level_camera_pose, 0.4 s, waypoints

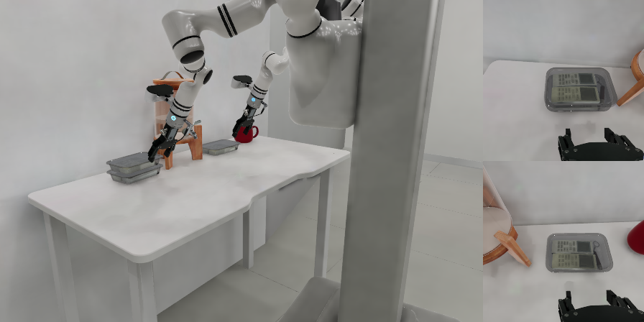R -3 324 1508, -36 88 31, 65 0 76, 62. L -266 327 1169, -44 85 30, 56 -1 83, 62. Camera 425, 0 28 96, 100 0 0
R499581627464588531565500576062 L433582542456585530556499583062

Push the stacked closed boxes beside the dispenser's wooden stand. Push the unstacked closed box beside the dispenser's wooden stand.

done
